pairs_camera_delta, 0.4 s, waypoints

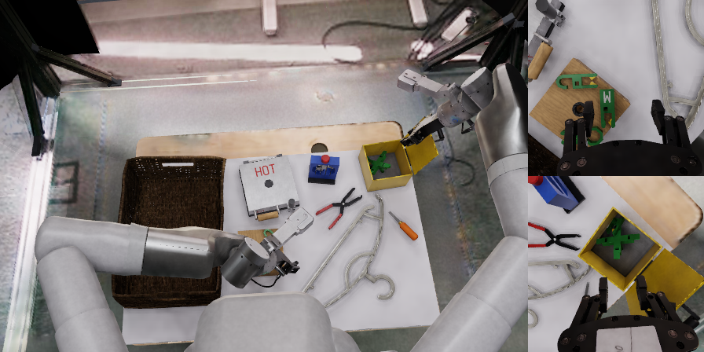R 358 -97 1163, -32 26 91, 65 -64 41, 30. L 46 187 1127, 33 8 94, 70 65 -31, 61. Camera 1238, -2 -41 -91

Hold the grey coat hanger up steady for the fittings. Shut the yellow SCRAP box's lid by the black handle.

R: position x=+18 y=-13 z=-26 rotation rx=-0.3 ry=-1.2 rz=+8.7 grip=-1 | L: position x=+50 y=+12 z=+12 rotation rx=+0.4 ry=-0.6 rz=-1.9 grip=+1
